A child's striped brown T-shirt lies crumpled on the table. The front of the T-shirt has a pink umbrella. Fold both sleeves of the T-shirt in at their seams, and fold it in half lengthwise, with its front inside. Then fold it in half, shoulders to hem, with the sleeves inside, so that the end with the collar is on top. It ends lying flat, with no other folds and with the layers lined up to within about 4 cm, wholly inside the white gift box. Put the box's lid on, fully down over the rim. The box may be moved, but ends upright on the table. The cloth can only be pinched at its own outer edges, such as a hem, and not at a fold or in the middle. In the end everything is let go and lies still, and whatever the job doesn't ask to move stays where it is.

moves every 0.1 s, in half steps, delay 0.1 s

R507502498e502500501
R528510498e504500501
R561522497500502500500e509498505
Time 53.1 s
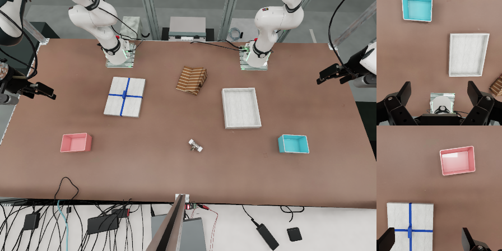C572 R353654330500600505400499506089e365592445 L637639339499600509400499499088e630589449

R602538499e516496509
R645552501499506502500e522496514
R678566512497508500500e526494522
R705576530497510500500e528492529
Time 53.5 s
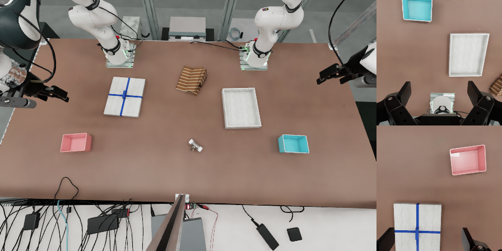C572 R367659329499600505400499506089e368592445 L637639339499600509400499499088e630589449

R722582553497512500500e525490538
R732586580497512500500e525488548
R737590611494512500500e520486557
R736592640494512500500e513484564
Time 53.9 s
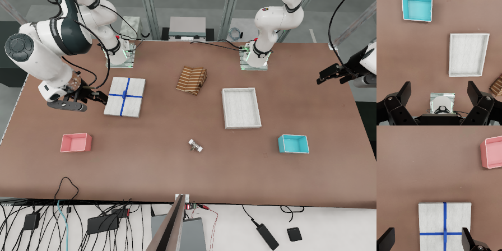C572 R401673334499600505401498511089e373592446 L637639339499600509400499499088e630589449

R657562612494510500500e502486555
R647562630494510500500e498486557
R641566649494512500500e493486557
R657580685493514499500e490486560
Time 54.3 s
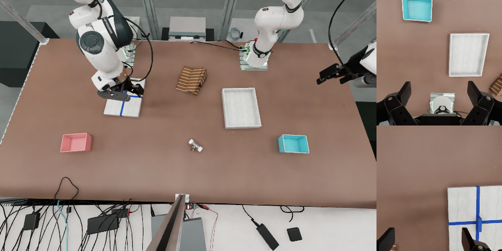C572 R433686352498600505401498515089e377591452 L637639339499600509400499499088e630589449

R661590720493512499500e489488562
R605562668496508499500e484490549
R580560670496508499500e478490547
R560556669494510498500e473490546
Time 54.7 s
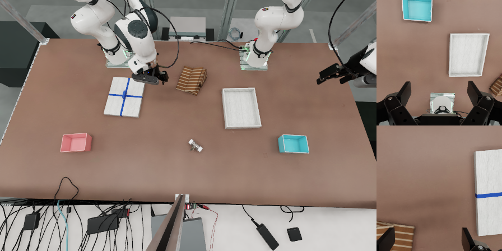C572 R458700381498600504402497518089e379590457 L637639339499600509400499499088e630589449

R557564690493512496500e471490546
R550568711494512498500e468492546
R534562710494510498500e465492544
R516552689494510498500e463492539
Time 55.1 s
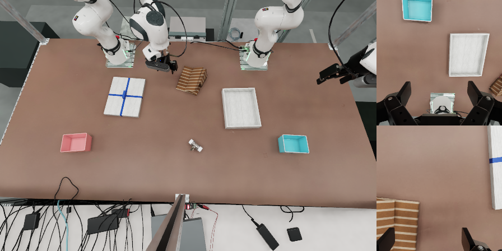C572 R468711409498600503403497523089e378589462 L637639339499600509400499499088e630589449

R498540657493508496500e461494532
R487530624494508495500e461494527
R482518591494506495500e462494522
R483506556495504496500e466496515
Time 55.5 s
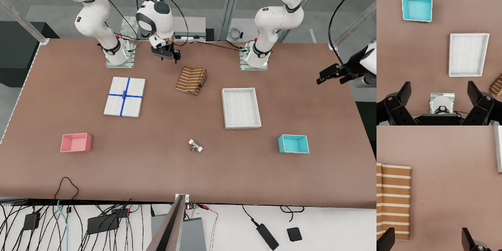C572 R471720433498600502404498526089e377589466 L637639339499600509400499499088e630589449

R485496529495504496500e471496512
R489490512495504496500
R493486505495502496500
R495486503
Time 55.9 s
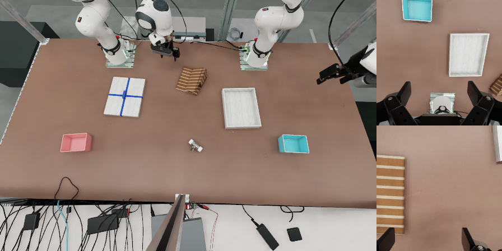C572 R470722438499600502404498527089e375589467 L637639339499600509400499499088e630589449

R495486503
R493486502
R492488503
R493490505
R496494505
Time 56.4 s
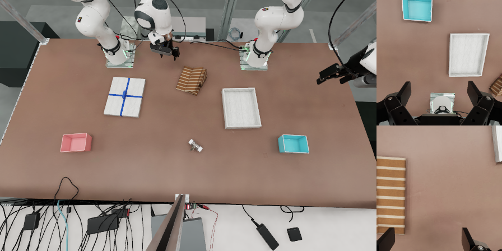C572 R469721439500600501404500528089e374588467 L637639339499600509400499499088e630589449

hold
hold
R503504497
R503504497
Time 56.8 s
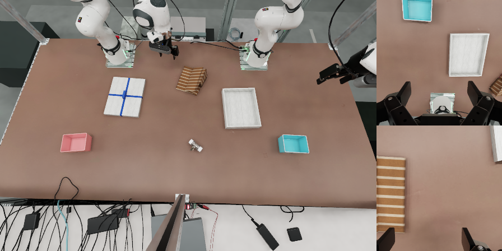C572 R469720439500600500404501528089e372588468 L637639339499600509400499499088e630589449

R503504497
R503504497
R503504497
R503504497
R503504497
R518514492502500501460
R533524489502500501460
R557538480502500501460
R572548478500500503469
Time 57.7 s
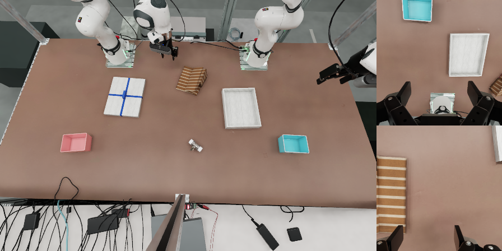C572 R470721439501600500404501528063e374589467 L637639339499600509400499499088e630589449

R572548478500500503485
R568546480500500503493
R560538483
R552530487
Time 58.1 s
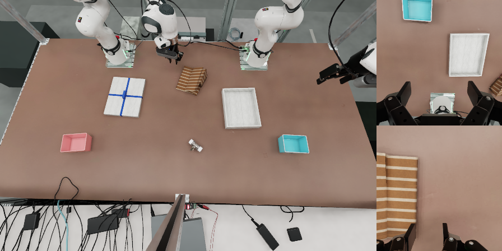C572 R478727436501600500404501528040e385590464 L637639339499600509400499499088e630589449

R543520487
R535516491
R528510492
R525510493
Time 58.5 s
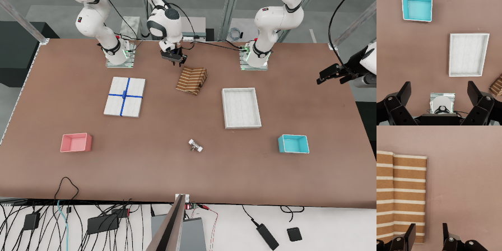C572 R484731434500600500404500527040e392593462 L637639339499600509400499499088e630589449

R524508494
R524510494
R527512494
R521510494
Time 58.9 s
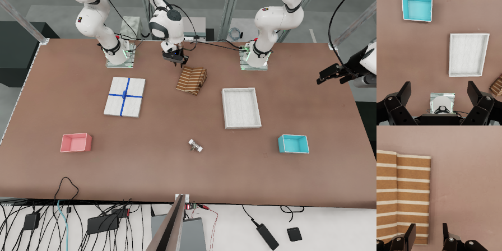C572 R486732434500600500404500527040e394593461 L637639339499600509400499499088e630589449

R517508496
R513504498
R510502498
R508500499
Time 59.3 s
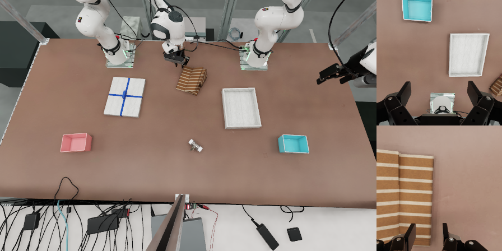C572 R487733433500600500404500527040e396594460 L637639339499600509400499499088e630589449

R507500501
R504502501
hold
hold
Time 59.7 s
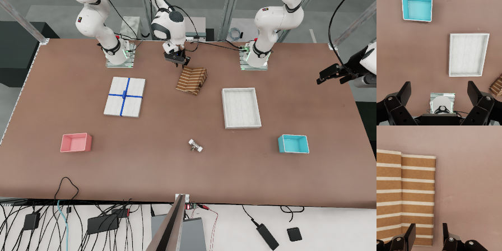C572 R488733433500600500404500528040e397594460 L637639339499600509400499499088e630589449

hold
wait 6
R497520495502502501500
R498544487
R499572483502504501500
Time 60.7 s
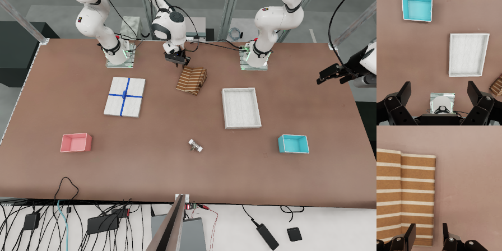C572 R488734433500600500404500528040e398595460 L637639339499600509400499499088e630589449

R503588479
R504590477500506497500
R506566481
R507552485
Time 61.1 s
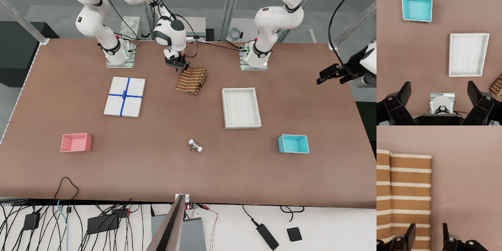C572 R487744432498600500404498529040e404598458 L637639339499600509400499499088e630589449

R508540488
R508534488
R506532490
R506528490
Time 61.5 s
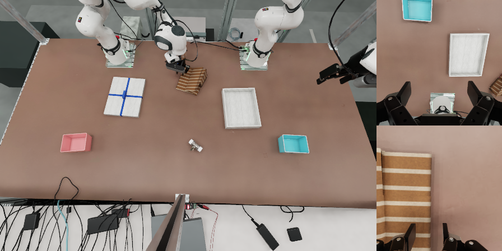C572 R487751431498600500405498530040e409601456 L637639339499600509400499499088e630589449

R506526490
R505522488
R504522490
R504522490
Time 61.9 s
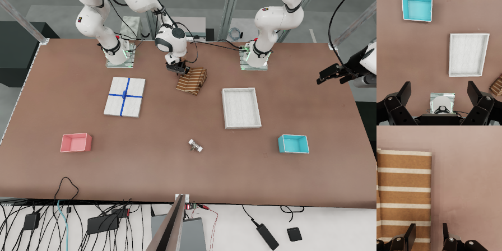C572 R488754431498600500405498530040e411603455 L637639339499600509400499499088e630589449

R504520490
R504516490
R504510490
R505506488
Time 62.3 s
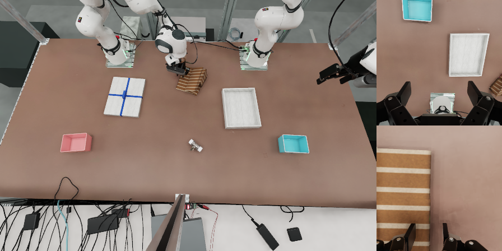C572 R487756432498600500405498530040e412604455 L637639339499600509400499499088e630589449

R504504490
R504506490
R502506491
R500506494
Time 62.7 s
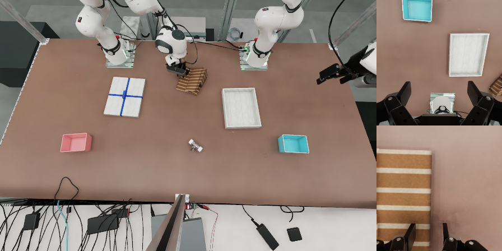C572 R488756431499600500405499530040e413604455 L637639339499600509400499499088e630589449

R500504497
R497504500
R497504500
R497502503
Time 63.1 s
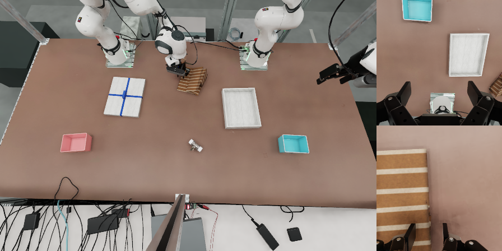C572 R488756430500600499405500531040e413604454 L637639339499600509400499499088e630589449

R497502503
R497502503
R497502503
R497502503
R497502503
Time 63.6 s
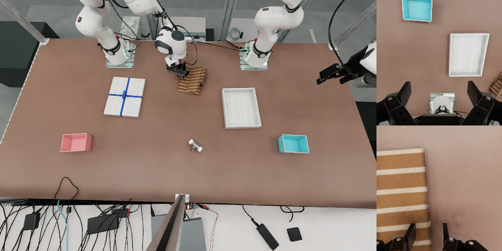C572 R488756430500600500405500531040e413604454 L637639339499600509400499499088e630589449

R497502503
R497502503502498501460
R497502503502498501460
R496502505502498501462
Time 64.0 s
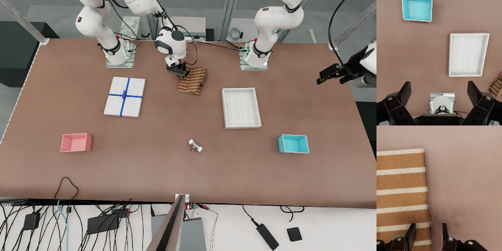C572 R489756430501600499405501531031e413604454 L637639339499600509400499499088e630589449

R490504505502500504478
R493506502500500503488
R493504502500500503488
R493504502500500503488
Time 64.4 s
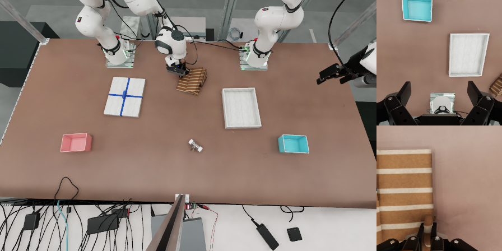C572 R489756430501600500405501531012e413604454 L637639339499600509400499499088e630589449

R493504502
R493504502
R493504502
R493504502
R493504502
R493504502
R493504502
R493504502
R494504500
R494504500
R494504500
R494504500
R494504500
R496504502
R496504502
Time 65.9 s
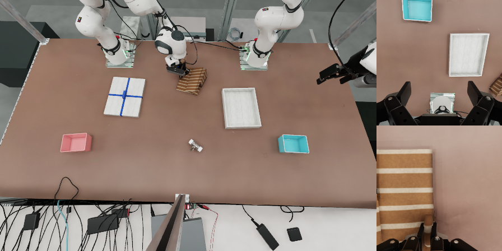C572 R489756430501600500405501531012e413604454 L637639339499600509400499499088e630589449

R496504502
R496502502
R478496507
R461488511
R438488520
R422488525
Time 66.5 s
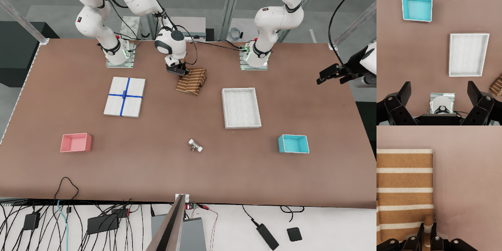C572 R488756430500600500405500531012e412604454 L637639339499600509400499499088e630589449

R429488523
R435486520
R451480513
R458480511
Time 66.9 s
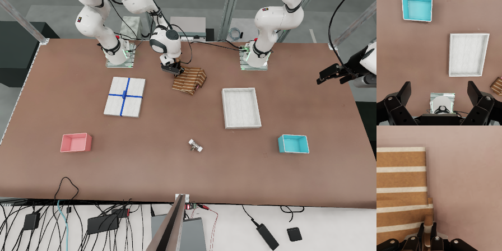C572 R478757434498600501405498531012e409601455 L637639339499600509400499499088e630589449

R462480510
R471480506
R475480505
R479480503
